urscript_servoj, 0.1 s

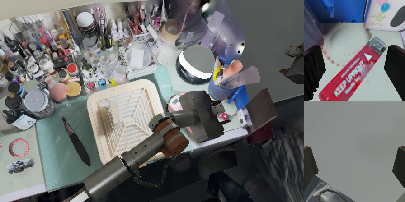R joints -79 53 102 -120 41 114 -19, 461 -438 105, 30 2 -95, 63 -76 18, 72. L joints -120 -108 150 -61 -34 44 22, 396 -199 21, 3 -74 -67, -100 -3 -1, 59. Camera 218 88 1021, 27 -9 -96, -32 -95 0
servoj([-1.3797, 0.9223, 1.7848, -2.0953, 0.7122, 1.9939, -0.3360]) # right
rq_move(1) # right
servoj([-2.0987, -1.8933, 2.6226, -1.0561, -0.5941, 0.7643, 0.3891]) # left
rq_move(48) # left

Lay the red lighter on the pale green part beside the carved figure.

servoj([-2.1061, -1.8950, 2.6193, -1.0457, -0.6052, 0.7598, 0.3979]) # left
rq_move(200) # left
